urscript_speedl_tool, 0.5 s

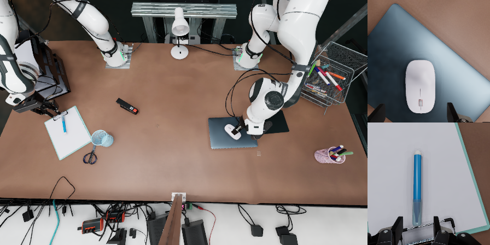R -842 863 350, 15 94 -31, -93 3 -37, 45. L 323 804 241, 0 100 0, -74 0 -67, 81. Camera 931, 0 95 32, 100 0 0

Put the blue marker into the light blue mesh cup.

speedl(in_tool([0.003, 0.000, 0.000, -0.01, 0.00, 0.00]), a=5) # right
rq_move(128) # right
speedl(in_tool([0.000, 0.000, 0.000, 0.00, 0.00, 0.00]), a=5) # left
rq_move(21) # left
